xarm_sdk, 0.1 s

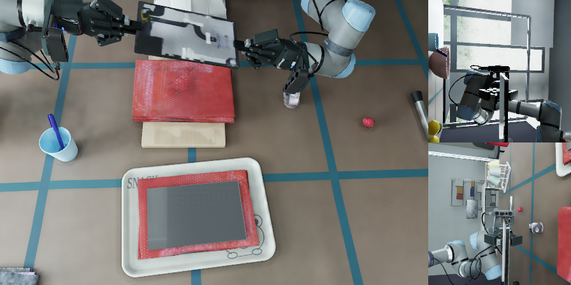R 326 -120 280, 1 97 -24, 0 -24 -97, 12. L 329 117 225, -2 -97 25, 0 25 97, 5. Camera 850 2 799, -41 7 -91, 6 100 5
right.set_servo_cartesian([325.5, -120.3, 280.1, -103.7, 0.0, -0.8])
right.set_gripper_position(114)
left.set_servo_cartesian([328.6, 117.1, 224.6, 75.7, 0.0, -1.1])
left.set_gripper_position(44)

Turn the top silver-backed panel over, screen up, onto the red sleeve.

right.set_servo_cartesian([325.6, -120.1, 283.1, -103.8, 0.0, -0.8])
right.set_gripper_position(0)
left.set_servo_cartesian([328.6, 117.1, 224.6, 75.6, 0.0, -1.1])
left.set_gripper_position(2)
